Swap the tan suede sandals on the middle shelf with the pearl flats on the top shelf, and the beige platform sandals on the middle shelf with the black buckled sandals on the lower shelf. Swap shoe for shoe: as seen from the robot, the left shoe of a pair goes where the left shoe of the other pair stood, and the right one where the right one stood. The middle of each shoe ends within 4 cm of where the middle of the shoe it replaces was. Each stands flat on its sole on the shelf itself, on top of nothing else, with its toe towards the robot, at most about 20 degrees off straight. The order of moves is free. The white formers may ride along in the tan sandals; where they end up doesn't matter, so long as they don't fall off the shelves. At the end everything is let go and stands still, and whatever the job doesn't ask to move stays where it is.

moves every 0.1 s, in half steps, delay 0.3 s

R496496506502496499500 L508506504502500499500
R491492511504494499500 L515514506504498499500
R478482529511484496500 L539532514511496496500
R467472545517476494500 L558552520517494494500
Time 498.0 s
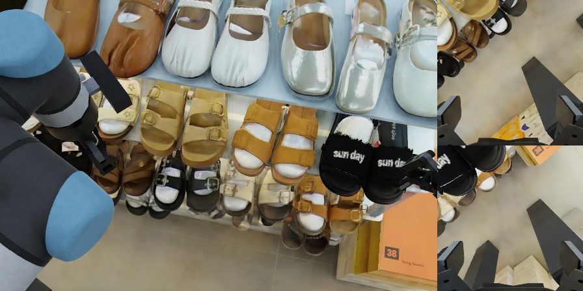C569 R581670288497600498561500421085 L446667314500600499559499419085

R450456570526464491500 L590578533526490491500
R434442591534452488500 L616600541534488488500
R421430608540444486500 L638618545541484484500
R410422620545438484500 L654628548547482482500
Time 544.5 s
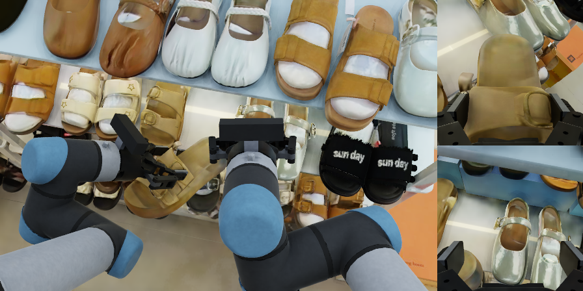C569 R511684327509571569600491497085 L472718321569570517550470419069

R434704510492498503500 L335656544512472515490
R438702511492500503500 L324644565519456519490
R441702512495500504500 L316634578523444524490
R444708515 L310622587527434522490
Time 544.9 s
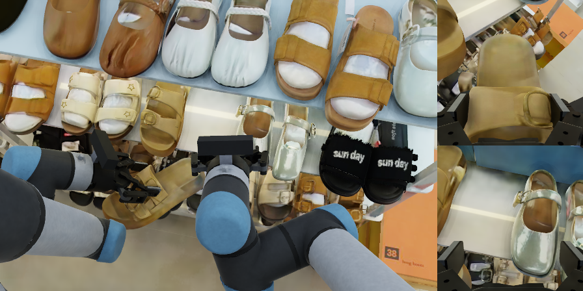C569 R502708328507574567600491499085 L456737321570570514548469418069

R446716521498502505500 L307612590527428522490
R451714523 L330590578525434517490
R456712526500502506500 L357572564521442512490
R464708529504502505500 L402546542515460507490
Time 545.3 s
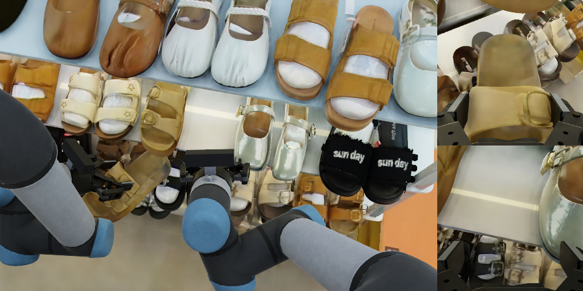C569 R495732330506576565600493499085 L434752331557574536569482429069

R467708533506502506500 L439528525510474503490
R470708536508502506500 L467516514504486501490
R473710537511502507500 L483508506502492499490
R476692536511502507500 L492504503
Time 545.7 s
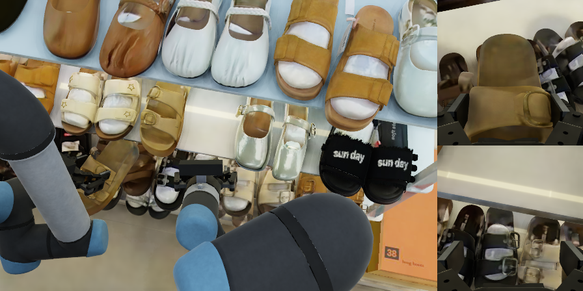C569 R490757334505576565600495498085 L418760338543573553583491445069

R481674530511502507500 L496502501
R485636524508502506500
R489602517508500506500
R493566509505500502500
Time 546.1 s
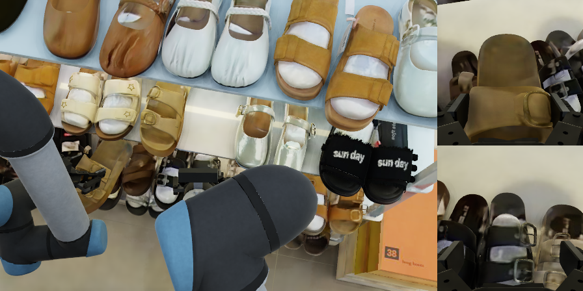C569 R487781338504573568600498497085 L416761339541572555585491448069

R495540504
R498524501
R498514501
R500508500
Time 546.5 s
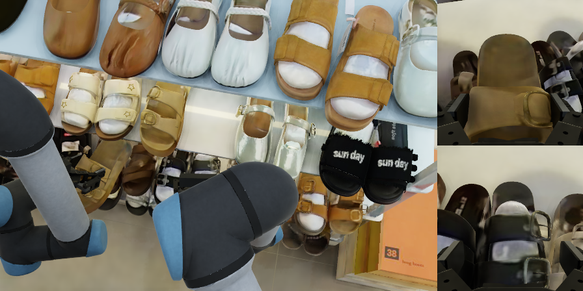C569 R486792340503571570600500497085 L416761339541572556585491448069

R499506498
hold
hold
hold
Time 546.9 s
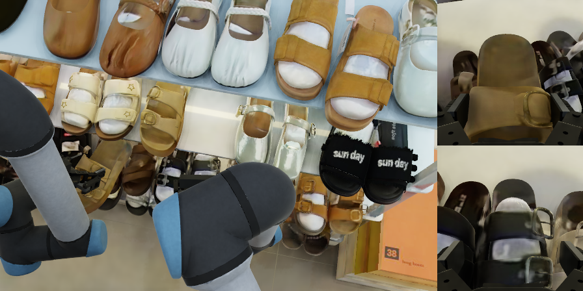C569 R486794341502571571600500497085 L416761339541572556585491448069

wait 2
R501504510
R501510521
R503526539
R504542556
R504552562
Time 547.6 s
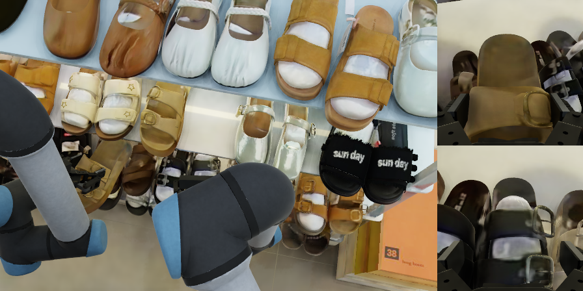C569 R485794341502571571600500497085 L416761339541572555585491448069

R505556564
R504552556
R504548549
R503540539
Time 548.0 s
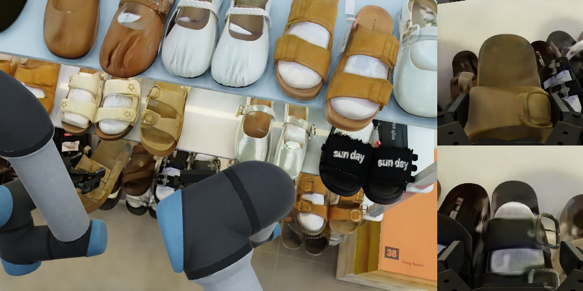C569 R486799347502571571600500497085 L416761339541572555585491448069

R503534533
R503524522
R503516516
R503510509498502501460
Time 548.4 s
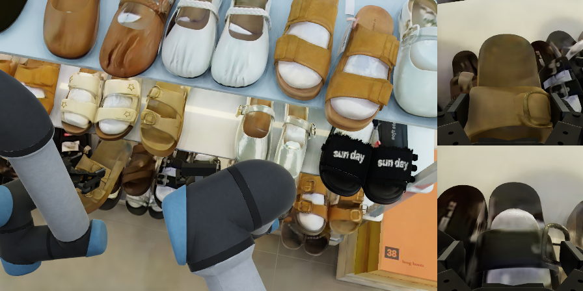C569 R486804353502571571600500497085 L416761339541572555585491448069

R501506504498502501460
R503504501498502501460
hold
R501498497500500500460
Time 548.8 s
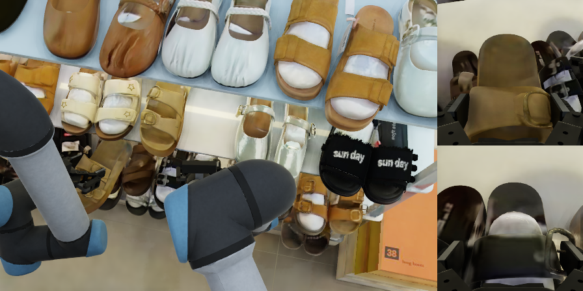C569 R486806354503571571600500497084 L416761339541572555585491448069

R501492491500500500460
R501488491500500500460
R499484492
R499478490
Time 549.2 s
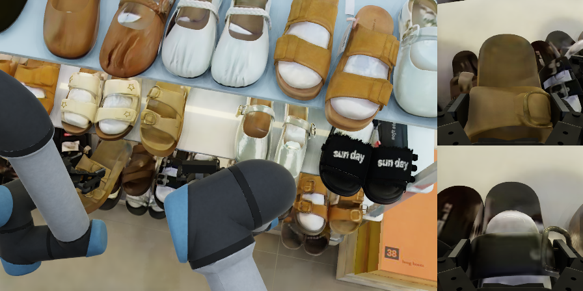C569 R486806354503571571600500496071 L416761339541572555585491448069

R497470492
R497466492
R497466492
R498472494
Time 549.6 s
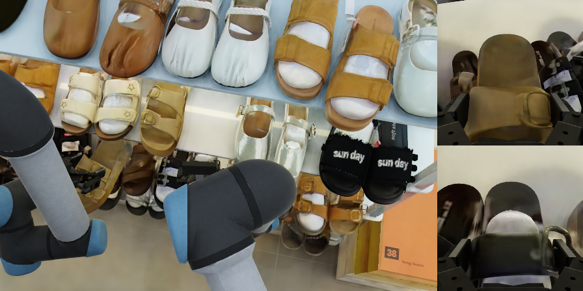C569 R486805353503571570600499496071 L416761339541572555585491448069

R497476499
R498482501
R499484503
R499486503
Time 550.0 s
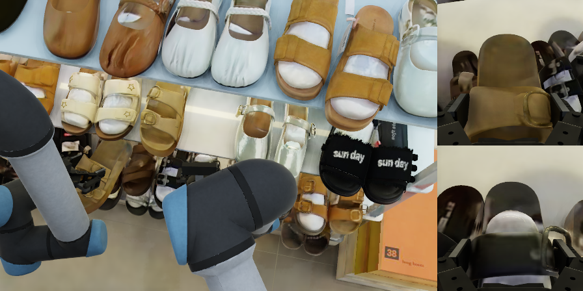C569 R486802351503571570600499497071 L416761339541572555585491448069

R498488505
R498488505
R498492505
R499494503
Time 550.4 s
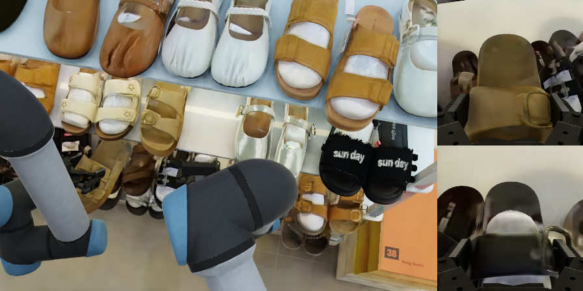C569 R486801351503571570600499497071 L416761339541572555585491448069

hold
hold
hold
hold
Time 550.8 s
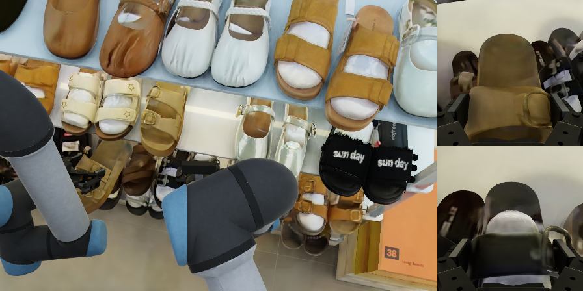C569 R486800352503571571600500496071 L416761339541572555585491448069

hold
R501502489
R499502479
R501484472503502501490
R502466470505506502490
R503426465510510505490
R501394461515512507490
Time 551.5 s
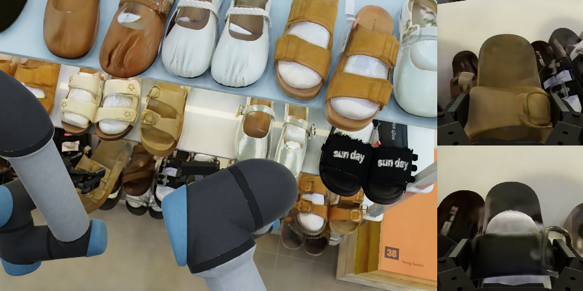C569 R486800350503571571600500496071 L416761339541572555585491448069

R494356447517512511490
R487328432515512514490
R481314409508506512490
R477310390501500508490
